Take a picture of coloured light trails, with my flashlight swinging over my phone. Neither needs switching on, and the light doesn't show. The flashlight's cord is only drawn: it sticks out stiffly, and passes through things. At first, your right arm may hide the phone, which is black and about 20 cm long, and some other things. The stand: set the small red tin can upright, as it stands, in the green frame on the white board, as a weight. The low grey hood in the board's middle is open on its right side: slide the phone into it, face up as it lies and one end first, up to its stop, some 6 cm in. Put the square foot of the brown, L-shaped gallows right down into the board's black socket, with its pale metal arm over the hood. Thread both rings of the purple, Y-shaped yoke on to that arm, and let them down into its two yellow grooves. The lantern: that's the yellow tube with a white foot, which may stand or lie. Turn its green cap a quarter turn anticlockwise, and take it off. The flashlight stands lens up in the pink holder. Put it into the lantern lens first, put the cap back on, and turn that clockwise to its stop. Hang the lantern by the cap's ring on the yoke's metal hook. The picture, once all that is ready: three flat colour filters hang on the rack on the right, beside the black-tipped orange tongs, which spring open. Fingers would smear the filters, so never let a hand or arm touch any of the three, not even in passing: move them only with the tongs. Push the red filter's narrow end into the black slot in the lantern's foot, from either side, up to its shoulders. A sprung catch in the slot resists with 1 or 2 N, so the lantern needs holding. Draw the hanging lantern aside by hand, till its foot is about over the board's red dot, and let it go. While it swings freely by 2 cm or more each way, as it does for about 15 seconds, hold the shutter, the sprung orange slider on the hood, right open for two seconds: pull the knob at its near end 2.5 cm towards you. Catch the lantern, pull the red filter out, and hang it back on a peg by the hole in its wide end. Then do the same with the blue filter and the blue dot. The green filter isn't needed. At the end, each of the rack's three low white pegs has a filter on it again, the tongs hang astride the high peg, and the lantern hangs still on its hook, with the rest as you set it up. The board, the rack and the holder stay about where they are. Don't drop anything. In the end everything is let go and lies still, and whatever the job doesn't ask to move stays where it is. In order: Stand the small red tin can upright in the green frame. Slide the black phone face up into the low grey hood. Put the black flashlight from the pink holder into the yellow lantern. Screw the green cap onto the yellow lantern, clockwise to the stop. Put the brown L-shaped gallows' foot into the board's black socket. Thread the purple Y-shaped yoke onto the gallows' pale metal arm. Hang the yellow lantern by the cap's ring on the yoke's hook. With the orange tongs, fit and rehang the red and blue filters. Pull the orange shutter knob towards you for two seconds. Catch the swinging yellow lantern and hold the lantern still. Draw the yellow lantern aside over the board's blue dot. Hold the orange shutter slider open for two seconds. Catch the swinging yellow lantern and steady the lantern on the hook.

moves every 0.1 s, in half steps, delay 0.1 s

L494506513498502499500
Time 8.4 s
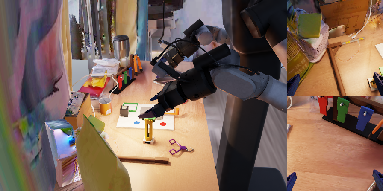C530 R512662585421561495493498600104e632615588 L500627452422556529535500594104e615604423

L487512525499504497500
L474526557498508496500
L462540575496512495500
L457544596499516494493
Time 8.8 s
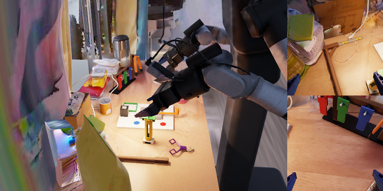C530 R512662585421561495493498600104e632615588 L497630456424558529537501593104e611606423

L456546597498514492493
L455546599498514492493
L455546599497516493500
L457548596495514492500
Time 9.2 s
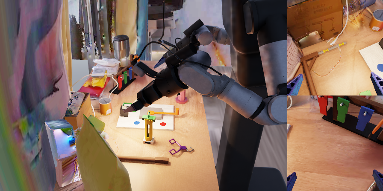C530 R512662585421561495493498600104e632615588 L487641478431562536547501588095e592615430

L455548595495514492500
L454546596496514491494
L455548595496514491494
L455548595495516492494
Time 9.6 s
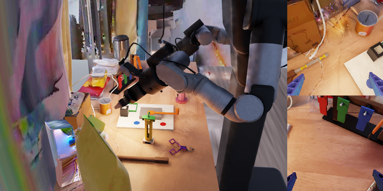C530 R512662585421561495493498600104e632615588 L477651497438567541556501583090e575618440

L455550595495514492500
L453548594495514492495
L456548593495514492500
L461542577497512493500
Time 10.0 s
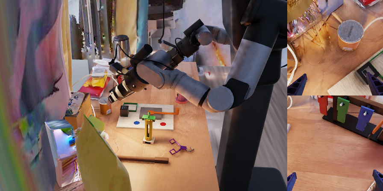C530 R512662585421561495493498600104e632615588 L468660517446571545564501577084e560617453

L469536565496510495500
L479526541496506495500e456474522
L489514529e465476507
L491508506
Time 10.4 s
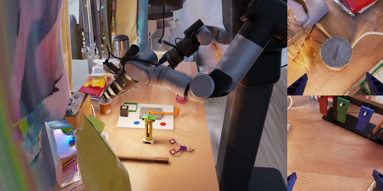C530 R512662585421561495493498600104e632615588 L463666529451574547569500572083e550613461

L498504503
hold
hold
hold
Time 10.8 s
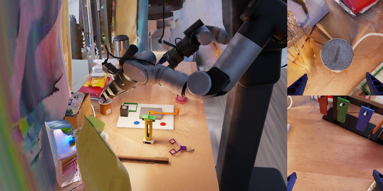C530 R512662585421561495493498600104e632615588 L462667529451574546569500572083e549612461

L486524515
L471548531
L474552531
L477542521
L483530513e473474521
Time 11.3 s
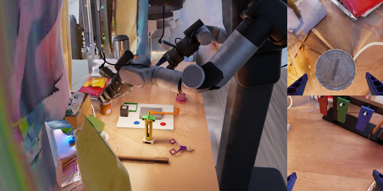C530 R512662585421561495493498600104e632615588 L457674535451574547569500572083e545609468

L489520510e476476511
L492512497497502501460
L498504499498502499460
L500500500500500500460
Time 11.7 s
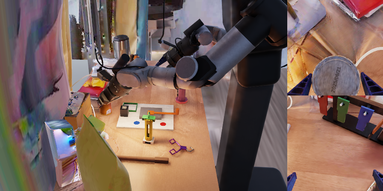C530 R512662585421561495493498600104e632615588 L455678537452574547569500572062e541605472

L502502501500500500460
L501500503500500500460
L499500502500500500460e494494494
Le494494494
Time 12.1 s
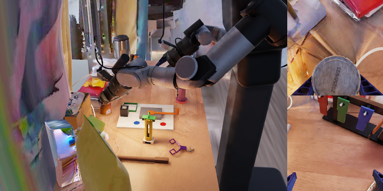C530 R512662585421561495493498600104e632615588 L455678537452574547569500572056e541605472

hold
hold
hold
L504482498
L507464497
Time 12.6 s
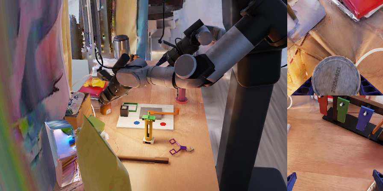C530 R512662585421561495493498600104e632615588 L455678537452575546569500572056e540604471

L511440505
L516426508502504501490
L549438512501518503490
L580456515501530503490
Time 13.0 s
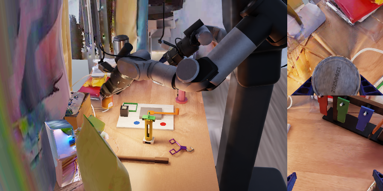C530 R512662585421561495493498600104e632615588 L457669536453575546570500572056e541605465

L604474515502538501490e521508436
L605474516502540501490e519504439
L578498525500540500490
L551520539502538501490
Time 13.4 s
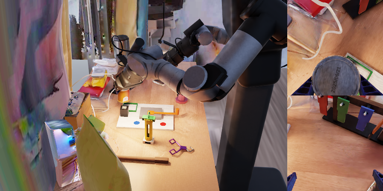C530 R512662585421561495493498600104e632615588 L478662539467575558587500549056e545607453

L518538523502522501490
L506550513501510498490
L500542504
L500528504
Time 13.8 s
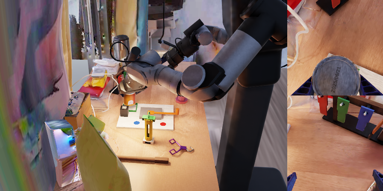C530 R512662585421561495493498600104e632615588 L482669543476574563593500536056e544607455

L500512504
L502504504
hold
L501498503
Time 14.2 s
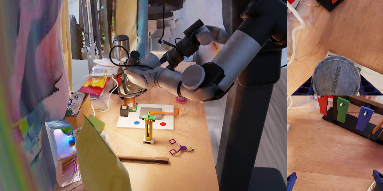C530 R512662585421561495493498600104e632615588 L482673543477575562593500536056e545608456

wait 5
L501502503
L502506501
L501510498
L501512498
L500512500
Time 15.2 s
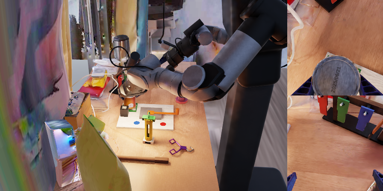C530 R512662585421561495493498600104e632615588 L482674544476574563593500535056e545608456

L501512498
L501514498
L503510499
L501506498
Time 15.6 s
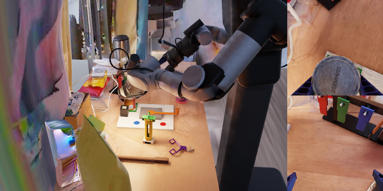C530 R512662585421561495493498600104e632615588 L482676544476574563594500535056e545608457

hold
hold
hold
L501502498499498502519
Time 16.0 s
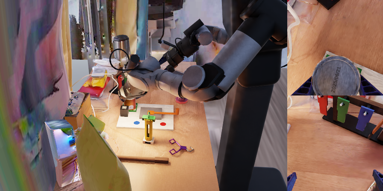C530 R512662585421561495493498600104e632615588 L483676544476574563594500535056e545608457

L501502498499498502519
L503502499500500500516
hold
hold
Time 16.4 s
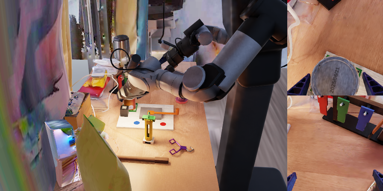C530 R512662585421561495493498600104e632615588 L483676544475574563593500536074e546609456

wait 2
L506482483
L512462465
L529448457502504501500
L545444458506508501500
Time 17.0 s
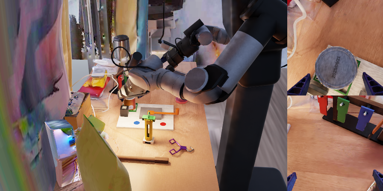C530 R512662585421561495493498600104e632615588 L485671539476574563593500536074e547608451

L571450462511512502492
L589458466512516503492
L600462468514516504489
L597460466516516505493
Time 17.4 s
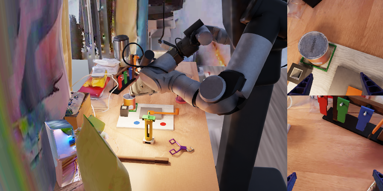C530 R512662585421561495493498600104e632615588 L497663531480570569596499529067e555607437

L597462466514516504491
L592462466512516503494
L580466474512514503493e562482454
L564474476510510504500e556484464
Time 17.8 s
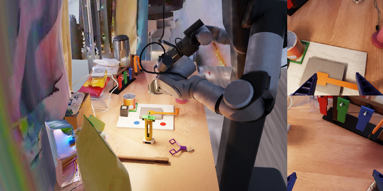C530 R512662585421561495493498600104e632615588 L517655524487562577599500517055e568603421

L543482484506506501500
L528488489504504500500
L512492496
L504498498
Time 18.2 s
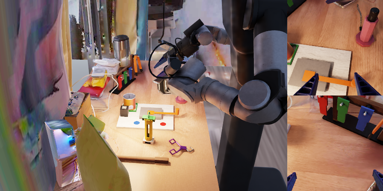C530 R512662585421561495493498600104e632615589 L526651521490558581599500512051e576600416

hold
hold
R509500513502494497500
R517502522504488490500
R535502553510476480500
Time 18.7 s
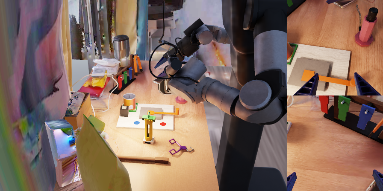C530 R513662585421562494491498600104e632615590 L527651520490557581599500512051e576600415

R550500571511466474500e487432657
R558500593516462470500e480402664
R561504595516460467500
R563506596517460466500
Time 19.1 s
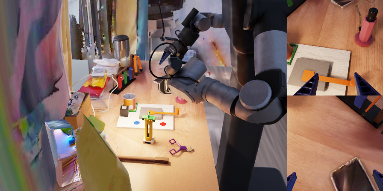C530 R524663600440577480464496593104e629599620 L527651520490557581599500512051e576600415

R563506599516460467500
R554504583512468472500
R544504572512476477500
R531504545508482484500
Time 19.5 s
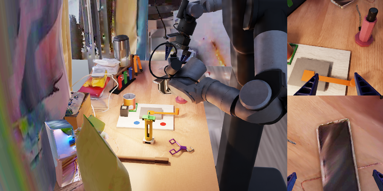C530 R536664616464590475439498579104e622581637 L527651520490557581599500512051e576600415

R517502529506490490500
R506500513502496497500
R502500504
hold
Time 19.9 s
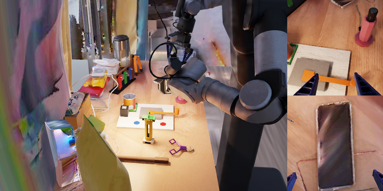C530 R540665621471593475434499575104e619577640 L527651520490557581599500512051e576600415

hold
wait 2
R490532494
R478566486
R478576479
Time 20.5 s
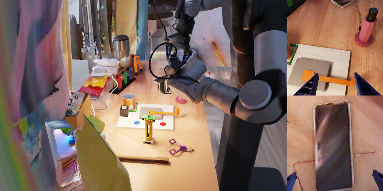C530 R538669621471593476434499575104e618580639 L527651520490557581599500512051e576600415

R478570479
R482558484
R485548486
R489534491
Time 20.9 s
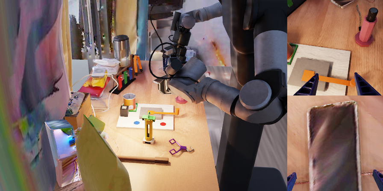C530 R534682618471593475434499575104e613589636 L527651520490557581599500512051e576600415

R494524491
R495512497501500498460
R499504497501500498460
R498500499500500500460
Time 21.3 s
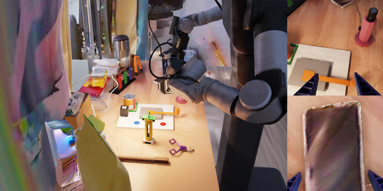C530 R533686617472593476434500575084e611593634 L527651520490557581599500512051e576600415

R501502498500500500460
R501502498500500500460
R501502498500500500460
hold
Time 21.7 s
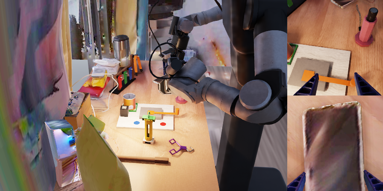C530 R533686617472593476434499575078e611593634 L527651520490557581599500512051e576600415

hold
R501480498
R501460498
R489448488500492500490
R484452473500486500490
R467474447499474502490
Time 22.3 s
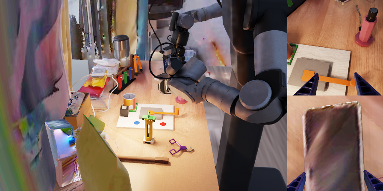C530 R533680615473593475433500574078e611590636 L527651520490557581599500512051e576600415

R458494427501464503490
R455504413499462502490
R456504416500462500490
R455504418500462500490
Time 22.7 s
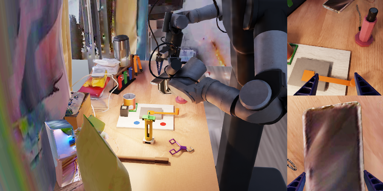C530 R525678600480593469416500555078e599594635 L527651520490557581599500512051e576600415

R455504418500462500490
R458504417500462500490
R455504418501460503490
R457506421502462501490
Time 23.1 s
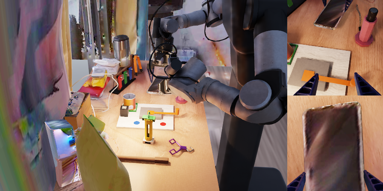C530 R517679583489593464404500529078e583600628 L527651520490557581599500512051e576600415

R461506423500466500490
R473508434500480500490
R486512444500492500490e459500475
R494514461e472494488
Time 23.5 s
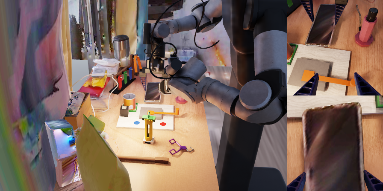C530 R510681568496593462401500510078e571603620 L527651520490557581599500512051e576600415

R495508474
R497504489
R498500496
hold
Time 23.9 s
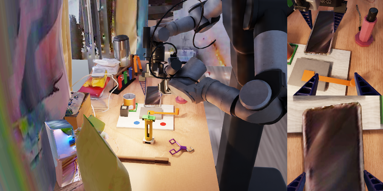C530 R510683563497593462400500509078e568603618 L527651520490557581599500512051e576600415

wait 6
R499502494503502499490
R499502490504504500490
R501502479
R502502478503500499490
